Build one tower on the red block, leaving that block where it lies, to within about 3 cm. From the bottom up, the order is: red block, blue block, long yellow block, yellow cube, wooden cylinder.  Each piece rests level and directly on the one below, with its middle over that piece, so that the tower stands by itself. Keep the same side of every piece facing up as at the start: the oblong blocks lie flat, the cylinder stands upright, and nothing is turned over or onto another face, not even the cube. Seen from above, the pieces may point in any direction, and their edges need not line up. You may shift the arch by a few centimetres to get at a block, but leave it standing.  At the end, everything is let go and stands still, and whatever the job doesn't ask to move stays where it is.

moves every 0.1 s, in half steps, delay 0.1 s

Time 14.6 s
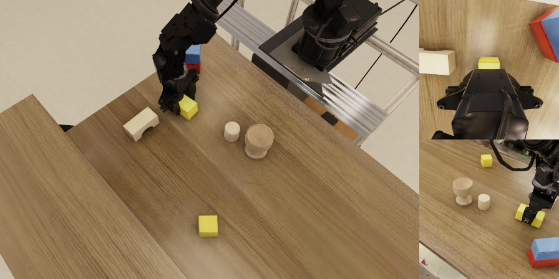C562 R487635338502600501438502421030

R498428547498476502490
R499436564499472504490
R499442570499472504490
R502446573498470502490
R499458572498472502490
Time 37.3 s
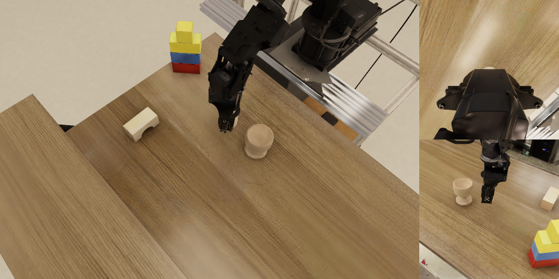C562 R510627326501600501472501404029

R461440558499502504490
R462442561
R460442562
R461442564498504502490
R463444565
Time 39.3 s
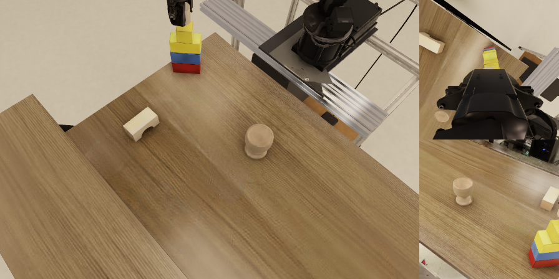C562 R489602364498600500475500403029

R504512507
R502508508
R500502508
R500498508
R500498508
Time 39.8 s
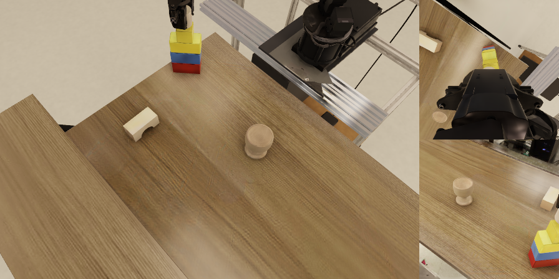C562 R489604364500600500476500403029

R500498508
R499498506
R499498504
hold
hold
hold
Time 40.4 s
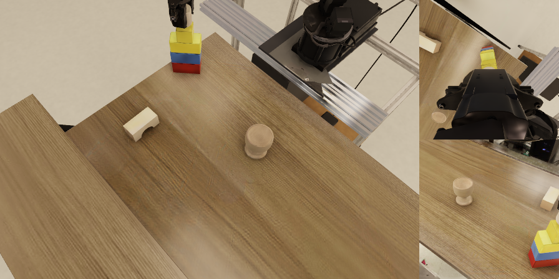C562 R489604365500600500475500403029

R498506500
R500512502
R502510502
R502508502
R500510500
R500510500
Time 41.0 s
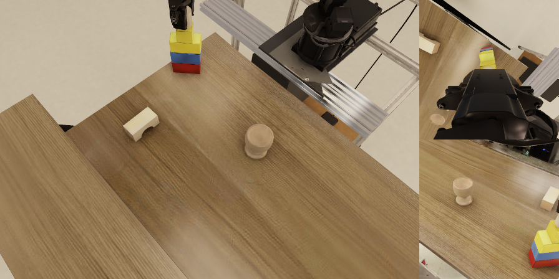C562 R489606365499600501475500403029

R500508500
R500504500500498500523
R500504500500500500523
R500504500500500500519
hold
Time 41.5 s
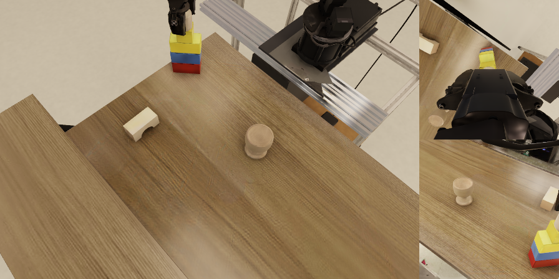C562 R489607365499600501476500403047

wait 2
R500484500
R500468500
R502450500
R500438500
R500440500
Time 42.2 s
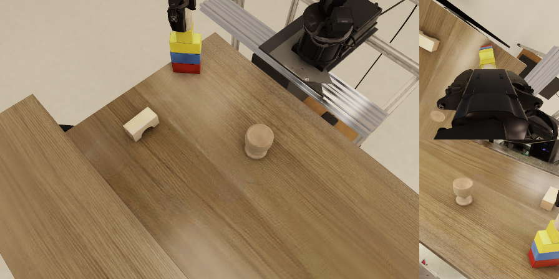C562 R490605365502600501476501403050

R500448500
R500468500
R502484500
R504490499
R504490499
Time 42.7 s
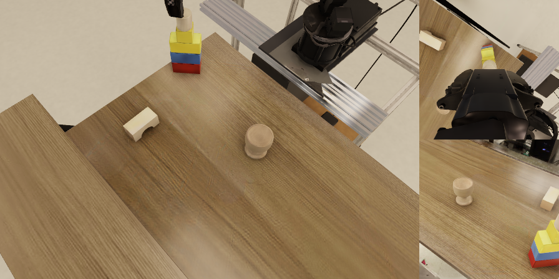C562 R489596365501600500476500403050

R504490499
R504490499
R502492500
R500494500
hold
hold
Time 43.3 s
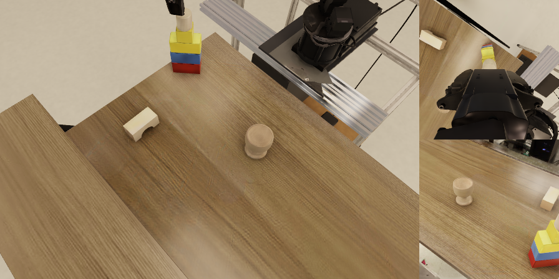C562 R489595365501600500476500403050

hold
hold
hold
hold
hold
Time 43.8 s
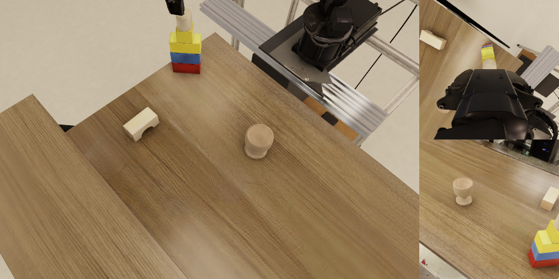C562 R489595365501600500476500403050

hold
hold
hold
hold
hold
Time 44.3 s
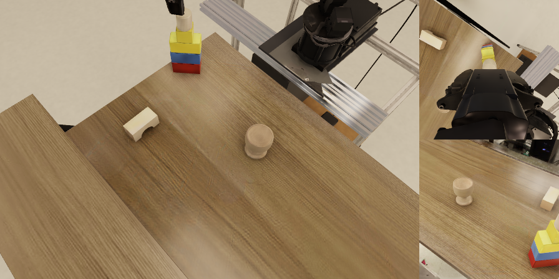C562 R489595365501600500476500403050

hold
hold
hold
hold
hold
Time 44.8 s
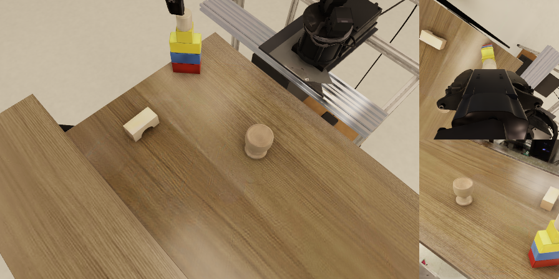C562 R489595365501600500476500403050

done
